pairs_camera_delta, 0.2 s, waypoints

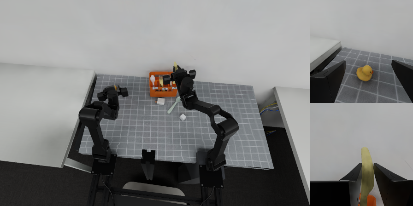R 124 -209 949, -19 -88 43, 98 -20 2, 16. L -281 -100 1071, -25 -69 68, 97 -21 14, 75. Camera 1009, 2 -48 -88

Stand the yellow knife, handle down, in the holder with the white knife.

R: position x=+0 y=+8 z=+14 rotation rx=-0.2 ry=-0.1 rz=+0.1 grip=-6 | L: position x=+0 y=+0 z=+0 rotation rx=+0.1 ry=+0.0 rz=+0.0 grip=-1
